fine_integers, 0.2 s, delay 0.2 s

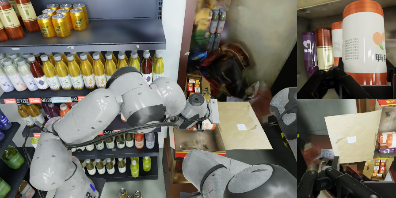R 289 -540 403, 47 2 -88, -4 100 0, 89. L 489 -262 129, 41 -19 -89, -91 -10 -39, 63. Camera -314 -95 1022, 73 12 -68, 17 -99 0
28904,-53988,40251,-550,26467,168,8880,48869,-26235,12945,-21315,20056,-6595,6333

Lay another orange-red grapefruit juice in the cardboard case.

28930,-53994,40239,-553,26466,173,8880,49419,-26568,4287,-20192,19410,-7717,2422
